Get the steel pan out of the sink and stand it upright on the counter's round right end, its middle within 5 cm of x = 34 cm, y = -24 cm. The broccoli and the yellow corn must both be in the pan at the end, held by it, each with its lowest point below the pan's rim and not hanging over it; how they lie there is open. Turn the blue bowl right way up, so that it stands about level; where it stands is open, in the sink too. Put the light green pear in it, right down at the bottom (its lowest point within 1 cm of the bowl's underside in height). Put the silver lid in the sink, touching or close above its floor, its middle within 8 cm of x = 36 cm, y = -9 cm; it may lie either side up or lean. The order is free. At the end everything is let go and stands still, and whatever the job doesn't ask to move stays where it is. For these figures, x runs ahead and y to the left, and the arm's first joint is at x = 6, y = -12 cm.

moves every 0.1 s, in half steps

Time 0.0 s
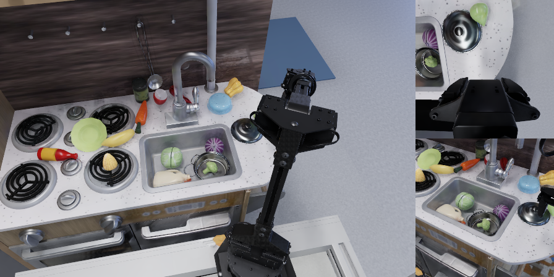C552 R545656380493600504401494485050

R480508496
R459510496500500503500
R437518490496498505489
R426520491498496506489
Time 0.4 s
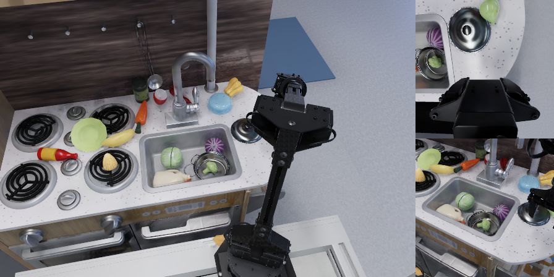C552 R538660379493600502402493484043

R431518490498496506493
R431518490499498504491
R427518489499498504492
R426516488498498506495
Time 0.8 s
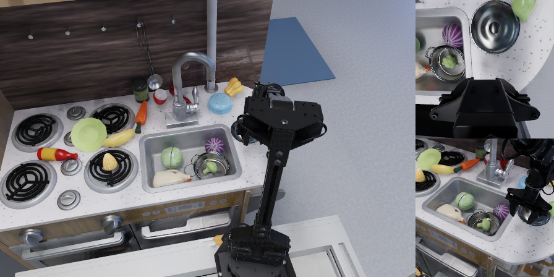C552 R526665377491600500402492482032

R424516489498498506492
R426520488498498506492
R428522488498496506495
R428524488498496506494
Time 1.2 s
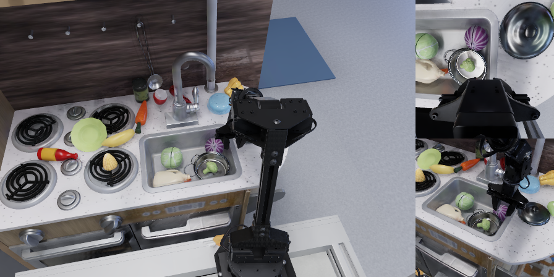C552 R514667376489599501403490479025

R427530486498498506495
R431532485496498505500
R437532484493498505500
R444530488495500503500
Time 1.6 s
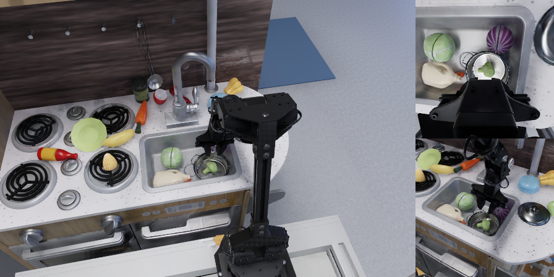C552 R501674374487599500403487478020

R454528489
R461522493497500503500
R470516495
R476512495
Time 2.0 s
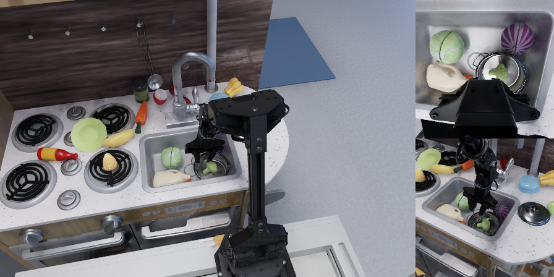C552 R495679373487599498404486477020

R477510496
R481508497497502503500
R483508495
R483508498
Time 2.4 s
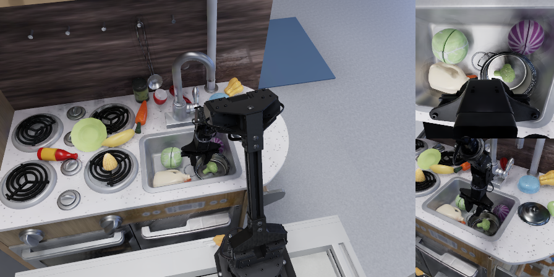C552 R492681371486599497404486477020

R481508497
R484506497
R489502498
R493500502
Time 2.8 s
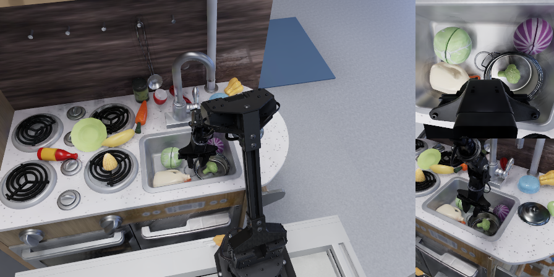C552 R491682371486599496404486477020

R493498502
R494498500
R494498500
R494498500
R496498502
R497498503
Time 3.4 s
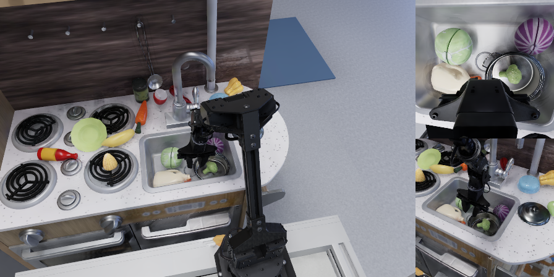C552 R490682371486599497404485478020

hold
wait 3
R498520499
R500542500
R500554500
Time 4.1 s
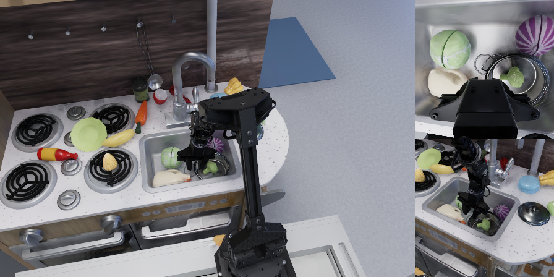C552 R490685371485599497403485481020

R500554500
R500532500500496500480
R500514497499496502480
R499502502502498501490
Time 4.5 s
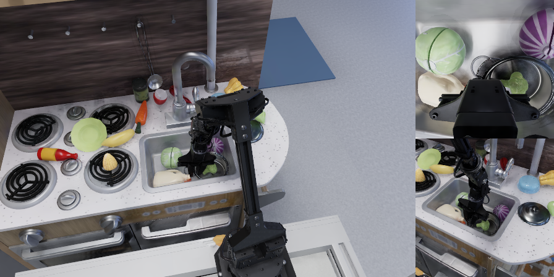C552 R489692371485599495403484481011

R502502501502498501490
R502502501503498500490
R502492501502498494490
R503484503503498487490
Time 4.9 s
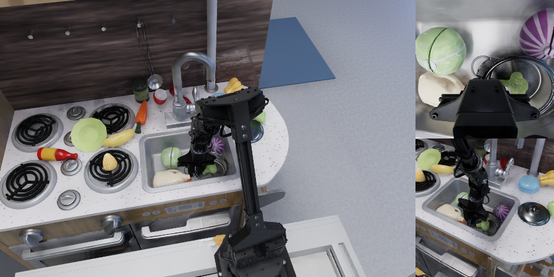C552 R489692371485599495403484481011

R502474501506496481490
R501466498506496478490
R501456498503498481491
R502452501503498487492
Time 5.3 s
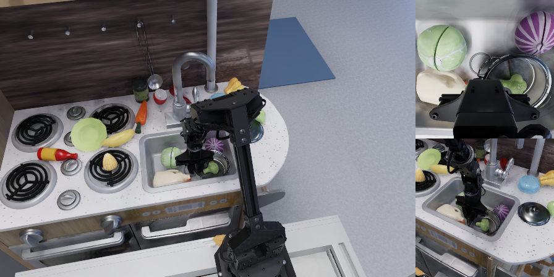C552 R490687370499600497402498480009

R500434503504498493492
R500416503504498498492
R500420506
R502432507
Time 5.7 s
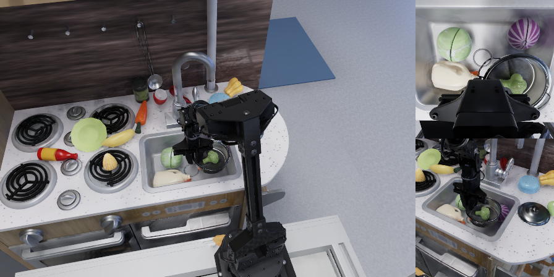C552 R490675370500600497402500479009

R502460504
R502480504
R503492503
R504492501
R504492501
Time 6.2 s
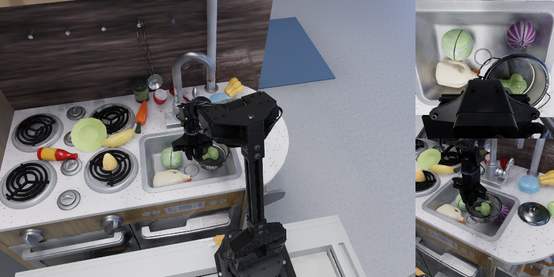C552 R490672371500600498402500479009

R502494501
R503496503
hold
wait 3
R521494500500500497492
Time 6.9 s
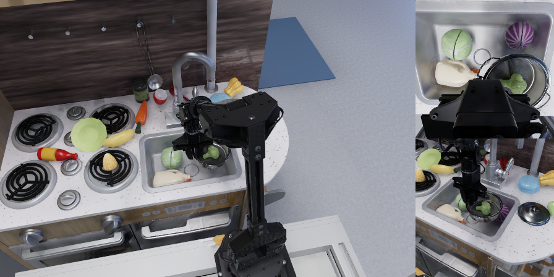C552 R490671371501600498402501479009

R541486499502500494492
R562486493
R576488492
R573494489500502497492
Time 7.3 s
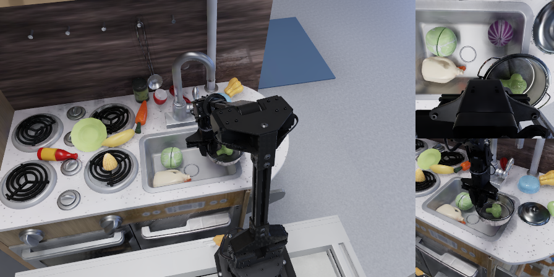C552 R500668371503600501402503479009

R573494489
R576496486
R574496488
R567504487
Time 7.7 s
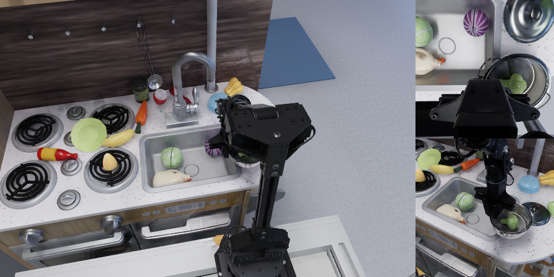C552 R514666368504600500402504479009

R564512484
R543532484
R523550483
R508552485
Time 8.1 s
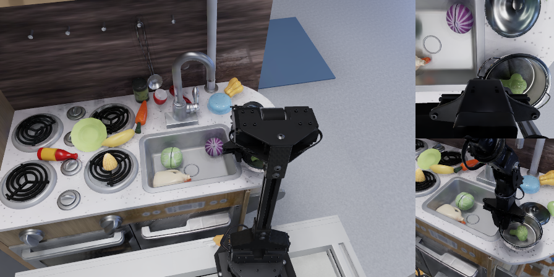C552 R520670367504600504402504481009

R505548488
R504530493494498500516
R504516493496498499516
R502510494497500500513
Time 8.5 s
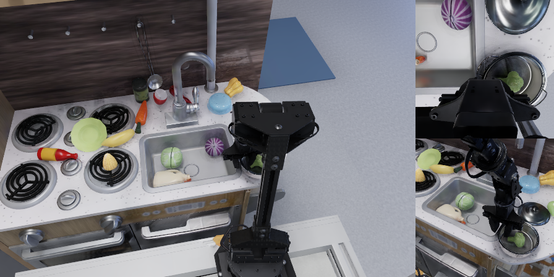C552 R521674367504600503402504480023

R502508494
R501508493
R501508493
R501506496
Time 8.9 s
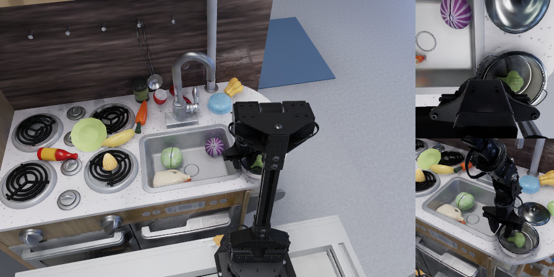C552 R521675366504600502402504480024

R498486499
R496466502
R495454506
R494448510
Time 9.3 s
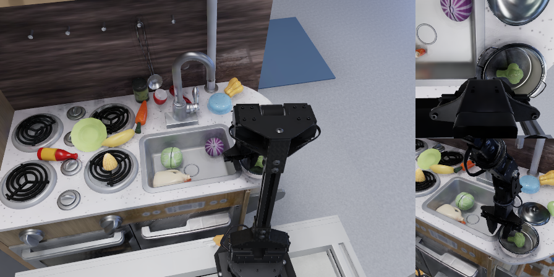C552 R521672364504600497402504480024

R494462510
R495480509
R496492505
R497494503
R497494503
R496492505
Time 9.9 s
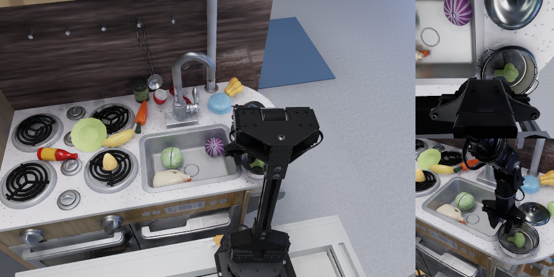C552 R521669365504600499402504480024

R497494503
hold
hold
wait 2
R504502522500498500500
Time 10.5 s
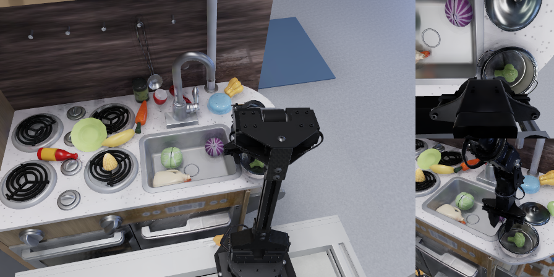C552 R521668366504600500402504480024

R509504545500494500500
R514506563499492502511
R517514565495492503511
R519514570496494502507
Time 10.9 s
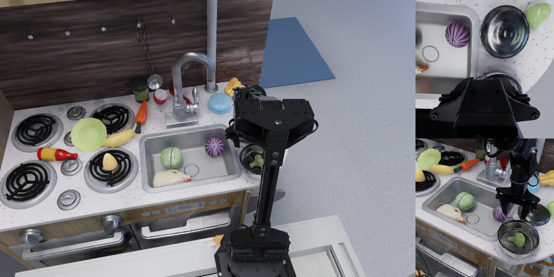C552 R523666379504600502404505472034

R517514565496496502506
R517516557497496503505
R514516547497498503500
R512516537496500502500
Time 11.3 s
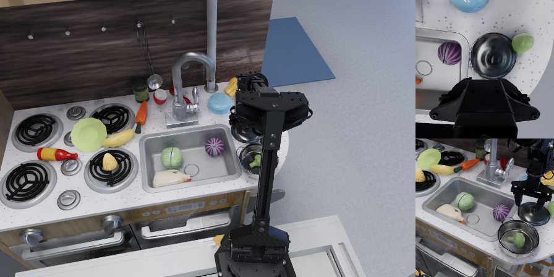C552 R525667391504600502405504469039

R509516526496498502500
R507516519
R507514517497500503500
R508512515
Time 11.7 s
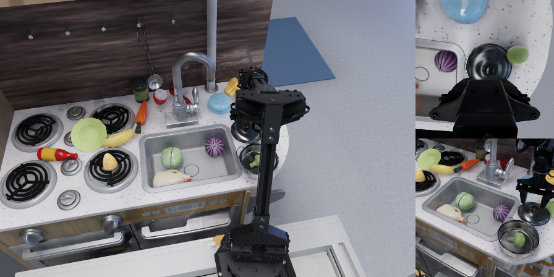C552 R525668396503600502406504467039

R508514512497500503500
R508514512
R508512512
R506514511496500502500
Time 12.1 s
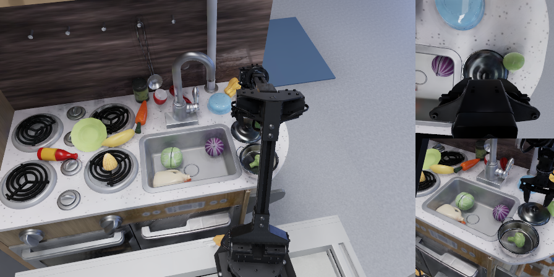C552 R526669399503600502406503466039

R506512505
R504510501
R504510498
R504510495
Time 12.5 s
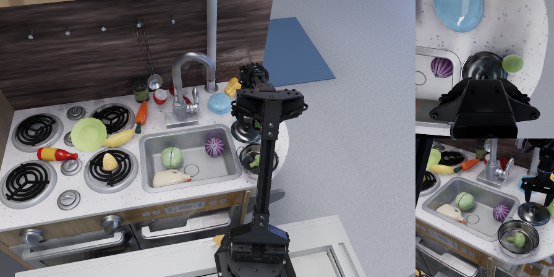C552 R526669399503600501406503466039

R503508497
R504508498
R503508497
R503504497
hold
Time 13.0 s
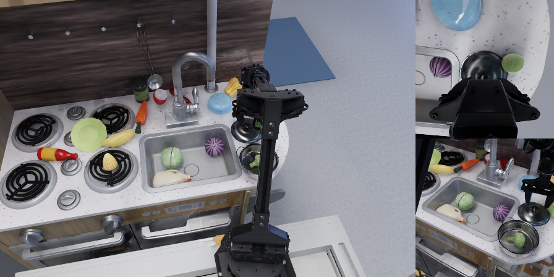C552 R527670399502600500406502467039

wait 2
R497514500
R494530498
R491538498500500500496
R490538499
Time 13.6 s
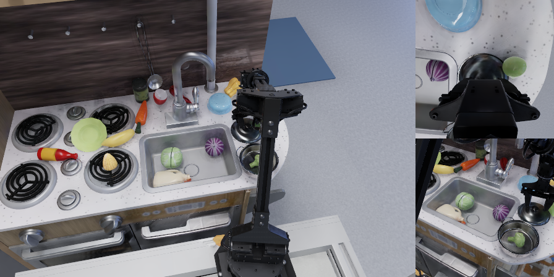C552 R527674400502600501406503467037

R493524499500500500463
R496510499500500500465
R494500500502500501479
R494502500500500500484
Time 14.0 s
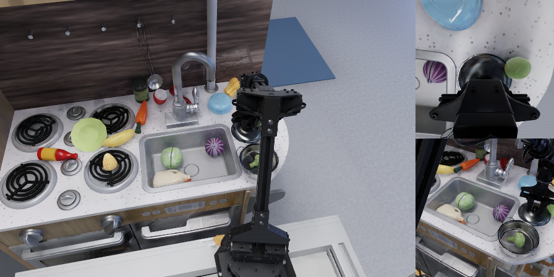C552 R527676399502600501406502467018

R497502500501500498484
R496502499500500500484
R488490492
R482480481
R479458479
R477440477
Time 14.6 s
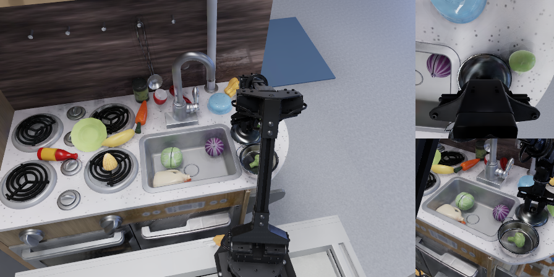C552 R525674396502600499406501466018

R476432485
R487434491
R494460495
R497480497
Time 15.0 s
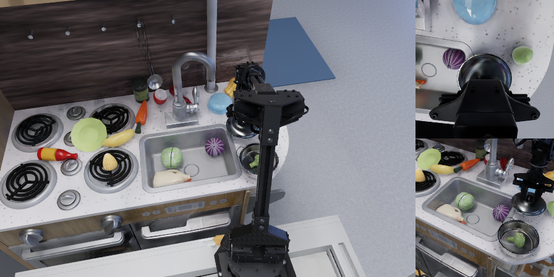C552 R522665394502600500406502465018

R498492499
R498492499
R498492499
R498492499
R500494500
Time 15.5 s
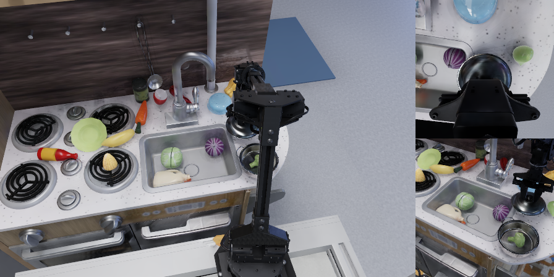C552 R522664394502600499406502465018

R500496500
hold
hold
R482502487500496500490
R467504474501492498490
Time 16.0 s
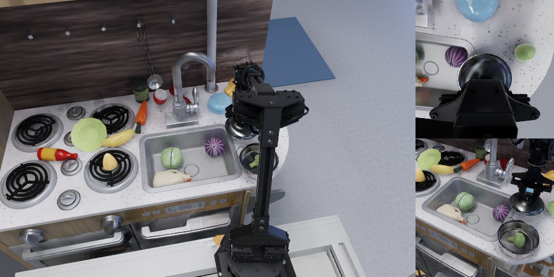C552 R521664392502600498406501465018

R452506461503488500490
R445506457503486500490
R449504461500488500490
R446508461502486501490
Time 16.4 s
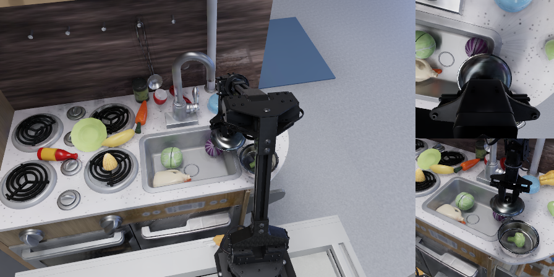C552 R511665384502600498410501457018

R445514457503484500490
R448514457501484498490
R451526462500484500490
R455540466502486501490
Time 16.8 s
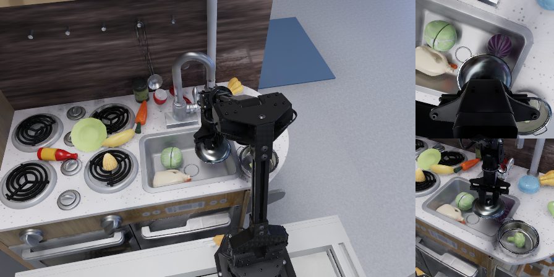C552 R501669376502600500414501449018

R474558478500492500490
R489570491
R500576497
R502580494
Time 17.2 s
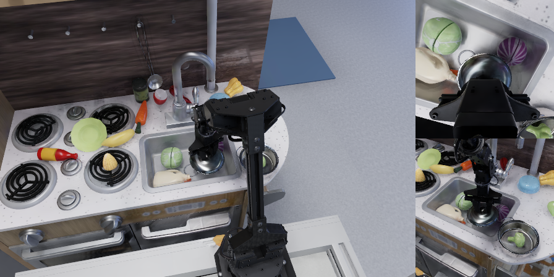C552 R498680375501600503416502446018

R503566497
R503554497
R503544503
R503542505
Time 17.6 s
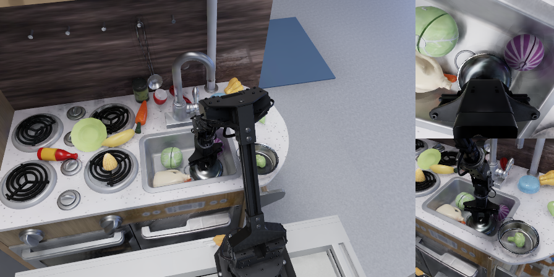C552 R498689374501600500416501446018

R506528502500500500518
R504514501500500500518
R505506504501500498514
R505506504
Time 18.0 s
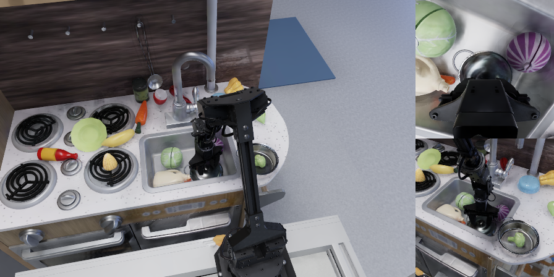C552 R498691373501600500416501446034

R505504504
R503506503
R503506503
R502484501
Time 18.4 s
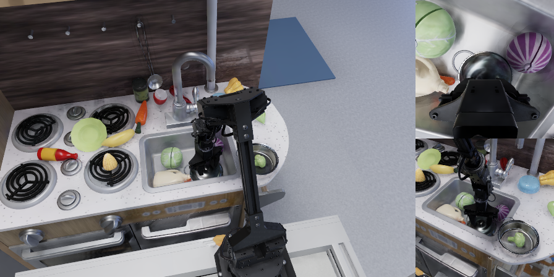C552 R498692374501600500416501446034

R502464501
R500440500
R499422502
R497426503
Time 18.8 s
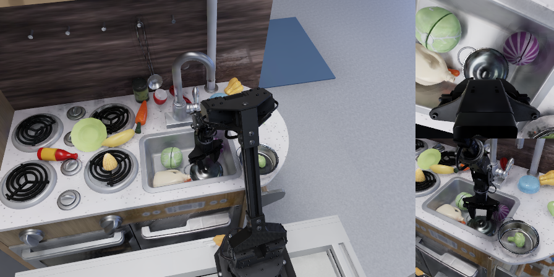C552 R498682373502600498416501446034

R499440502
R499466502
R500484503
R500492500
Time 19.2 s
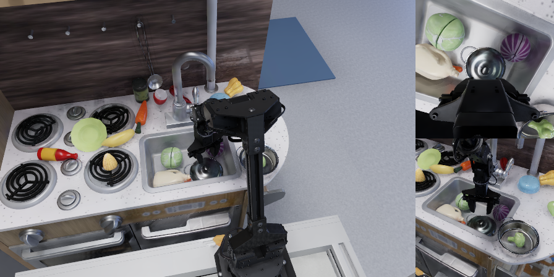C552 R498677374502600499415501447034

R498494499
R501496498
R501494498
R500494500
hold
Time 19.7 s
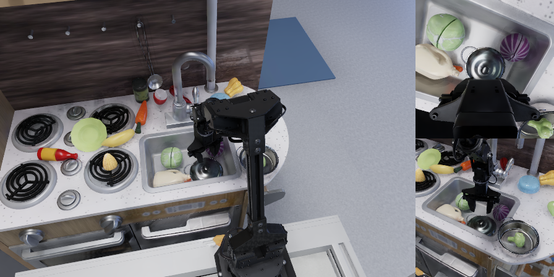C552 R498677374501600499415501447034

hold
hold
R510494516503494505500
R521488534506490511500
R533480553511488518500
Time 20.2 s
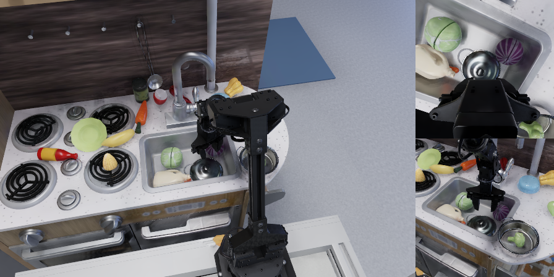C552 R500675377497600502418499442034

R539478561513488519500
R539482556511492515500
R536484559511490518500
R534484562511486521500
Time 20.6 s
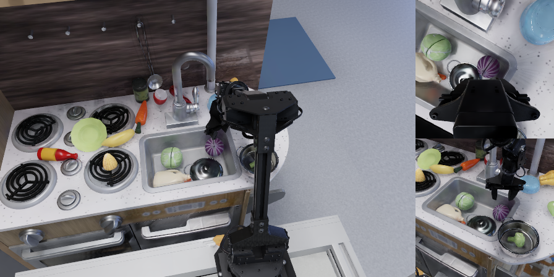C552 R506669389484598511425495434034

R532488557510490516500
R528496559508488518500
R519500567511484521500
R516504554510488516500
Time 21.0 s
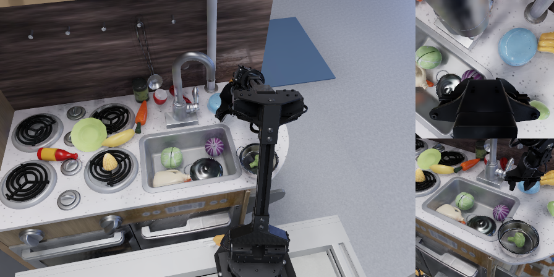C552 R510666402470594516433492426034

R511510555510488516500
R501510565511484521500
R504512554508488518500
R496516553507490514500
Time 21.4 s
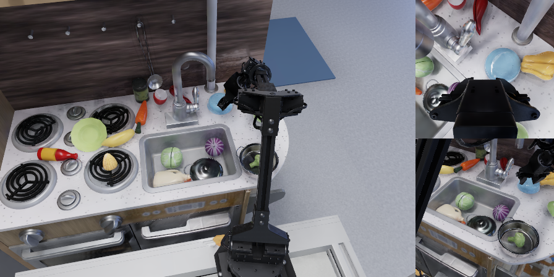C552 R511666411459589519441490420034

R487514558507490514500
R485516548505492510500
R478520534502494507500
R474518530502494504500
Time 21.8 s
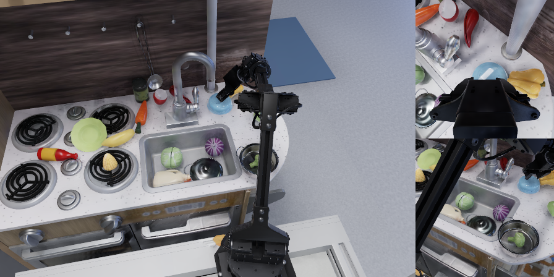C552 R509667422453586521445490417034

R473516527
R473514519
R475514513
R481514510
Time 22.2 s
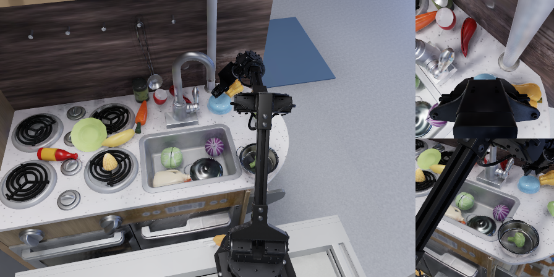C552 R505668426451585521447491416034

R484512510
R484514510
R482514508
R482514508
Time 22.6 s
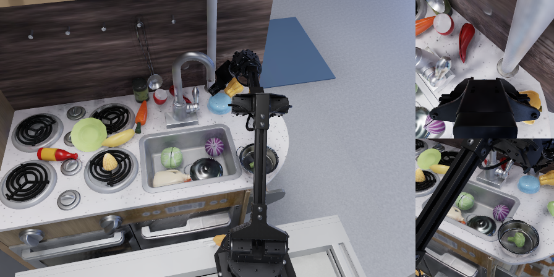C552 R503668428450584522447490416034

R483512507
R490512502
R494512498
R497512497
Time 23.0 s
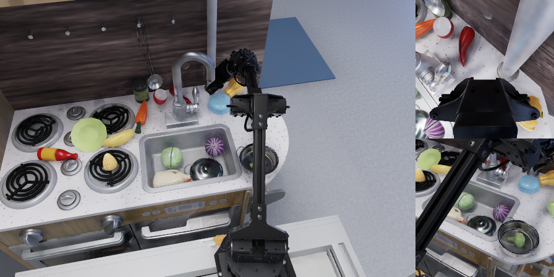C552 R502668429450584522447490416034

R497512497
R498512499
R497512497
R497508497
R497504500
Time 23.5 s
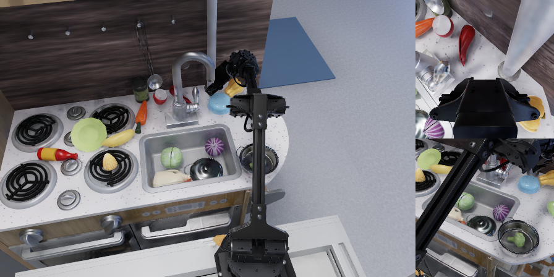C552 R501669429450584521447489416034

hold
hold
hold
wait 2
R495510503
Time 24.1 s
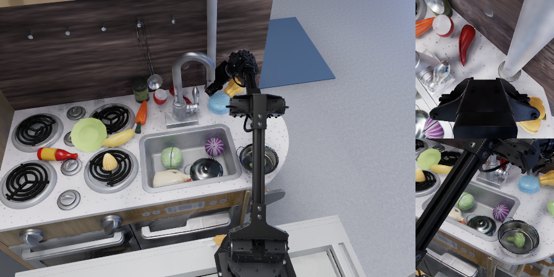C552 R501670429450584521447489416034

R488516505
R483522507
R483522507
R483522507
